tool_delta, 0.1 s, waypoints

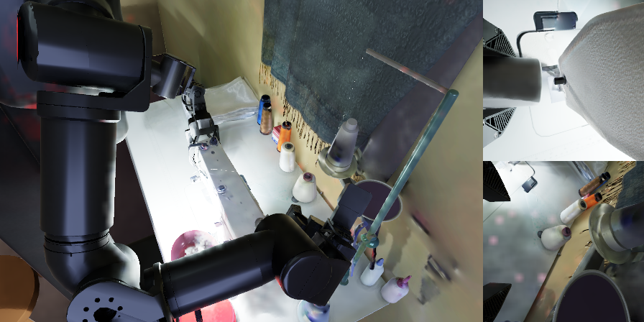R 176 690 419, 12 69 72, 87 27 -41, 95. L -118 863 749, 9 91 -40, -97 0 -24, 59. Camera 910, 0 75 66, 100 0 0

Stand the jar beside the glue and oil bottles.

R501501499499499500499 L506500481501500500459
